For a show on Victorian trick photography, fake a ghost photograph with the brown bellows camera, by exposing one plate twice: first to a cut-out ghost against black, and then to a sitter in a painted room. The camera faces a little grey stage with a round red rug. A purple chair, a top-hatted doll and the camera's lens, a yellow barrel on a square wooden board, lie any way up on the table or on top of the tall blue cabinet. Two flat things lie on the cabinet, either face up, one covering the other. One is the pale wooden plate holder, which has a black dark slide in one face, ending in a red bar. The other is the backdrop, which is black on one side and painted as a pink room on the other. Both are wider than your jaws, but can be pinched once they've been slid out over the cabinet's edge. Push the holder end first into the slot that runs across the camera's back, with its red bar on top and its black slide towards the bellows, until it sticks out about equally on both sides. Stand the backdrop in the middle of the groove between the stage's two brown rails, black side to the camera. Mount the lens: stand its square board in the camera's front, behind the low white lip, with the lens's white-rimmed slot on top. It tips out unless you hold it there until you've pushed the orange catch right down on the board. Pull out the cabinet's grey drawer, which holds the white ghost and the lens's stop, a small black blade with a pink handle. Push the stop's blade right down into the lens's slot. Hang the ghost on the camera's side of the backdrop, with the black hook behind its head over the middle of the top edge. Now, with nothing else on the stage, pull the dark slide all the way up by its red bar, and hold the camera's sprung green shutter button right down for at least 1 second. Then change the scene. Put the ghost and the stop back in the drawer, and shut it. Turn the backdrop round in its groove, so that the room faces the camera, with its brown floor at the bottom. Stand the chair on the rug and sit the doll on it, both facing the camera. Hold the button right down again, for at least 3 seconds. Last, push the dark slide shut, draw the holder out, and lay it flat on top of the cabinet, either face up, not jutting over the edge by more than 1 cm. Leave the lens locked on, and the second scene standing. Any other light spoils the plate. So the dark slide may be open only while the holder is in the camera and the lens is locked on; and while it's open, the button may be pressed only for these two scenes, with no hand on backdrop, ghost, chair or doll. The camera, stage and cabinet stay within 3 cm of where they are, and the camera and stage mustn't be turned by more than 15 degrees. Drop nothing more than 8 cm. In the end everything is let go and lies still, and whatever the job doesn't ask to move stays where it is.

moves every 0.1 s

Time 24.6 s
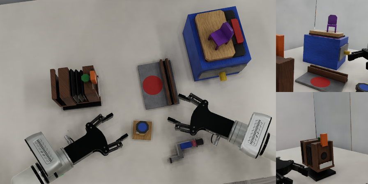C575 R521711297411516542543502590060e577653241 L486717286580522555558493419060e436654219

R503494503497497494500
R506488506493493487500
R501480507493488486468e467503498
R495485503497494490468
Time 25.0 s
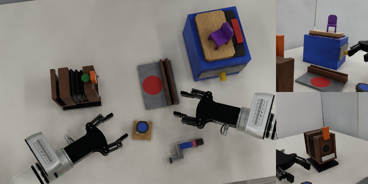C575 R523707299411533530533505594041e568654239 L486717286580522555558493419060e436654219

R502485507498498489479
R510480509494501486495e509505481
R513471518495501483500e507500499
R516469521496506484500
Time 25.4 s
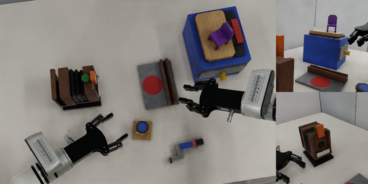C575 R526698304420552528537507593029e571656233 L486717286580522555558493419060e436654219

R516466523497509485500
R513467522498512488500
R513468522499514490500e506498505
R513472521499516493500e509499502
